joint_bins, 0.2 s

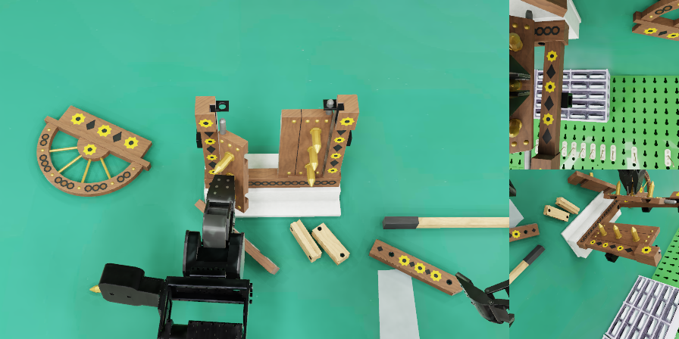R joints 13 -70 10 -136 -51 35 -5, 422 -208 184, 69 44 -57, 65 -73 22, 104. L joints 6 9 -33 -100 95 -31 7, 521 100 130, 99 -6 -13, 13 0 99, 11. Camera 140 55 832, 50 0 -86, 1 -100 0

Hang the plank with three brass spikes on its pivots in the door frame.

128 128 128 128 128 128 128 255 125 128 128 131 130 129 128 0
